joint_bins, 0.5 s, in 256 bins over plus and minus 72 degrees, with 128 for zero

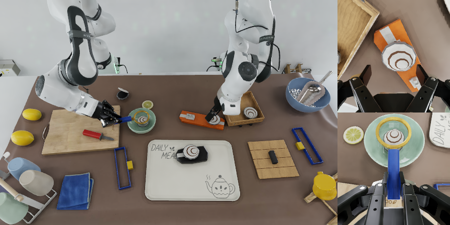R joints 23 6 -21 -126 46 117 -126, 501 -244 91, -12 61 -79, 98 20 0, 20. L joints -58 5 33 -128 -18 126 -56, 458 192 49, -16 -16 -97, 72 -70 -1, 85. Camera 1044 -44 891, -58 3 -81, 3 100 1

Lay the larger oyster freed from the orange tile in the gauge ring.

128 128 128 128 128 128 128 1 128 128 128 128 128 128 128 246
